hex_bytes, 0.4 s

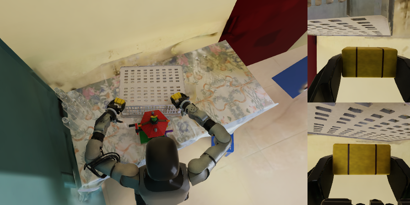R 132 926 482, -42 46 78, -88 -1 -47, 56. L -196 945 453, 31 42 85, -95 3 33, 56. Camera 1163, 0 90 43, 100 0 0

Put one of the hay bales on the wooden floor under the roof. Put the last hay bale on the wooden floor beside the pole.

86074271E7808177B2D2883B8817338DB80880BD21
